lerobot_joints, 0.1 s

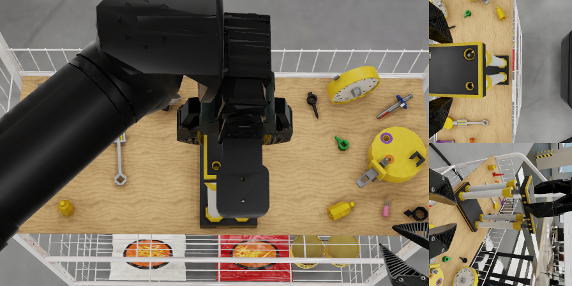R joints 29 -54 -8 -125 -41 17 28, 425 -193 186, 60 72 -34, 77 -64 0, 27. L joints -93 10 -95 -54 -5 -45 -83, 538 11 240, 10 1 -99, -1 100 1, 70. Camera 238 30 1025, 35 0 -94, 1 -100 0
{"right_j1.pos": 28.5, "right_j2.pos": -53.9, "right_j3.pos": -7.6, "right_j4.pos": -125.1, "right_j5.pos": -41.3, "right_j6.pos": 16.8, "right_j7.pos": 27.7, "right_grip.pos": 28, "left_j1.pos": -92.9, "left_j2.pos": 10.0, "left_j3.pos": -94.5, "left_j4.pos": -53.9, "left_j5.pos": -5.0, "left_j6.pos": -45.1, "left_j7.pos": -82.8, "left_grip.pos": 74}

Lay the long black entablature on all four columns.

{"right_j1.pos": 28.5, "right_j2.pos": -53.9, "right_j3.pos": -7.6, "right_j4.pos": -125.1, "right_j5.pos": -41.3, "right_j6.pos": 16.8, "right_j7.pos": 27.7, "right_grip.pos": 28, "left_j1.pos": -92.9, "left_j2.pos": 10.3, "left_j3.pos": -94.6, "left_j4.pos": -54.5, "left_j5.pos": -5.1, "left_j6.pos": -45.0, "left_j7.pos": -82.7, "left_grip.pos": 31}
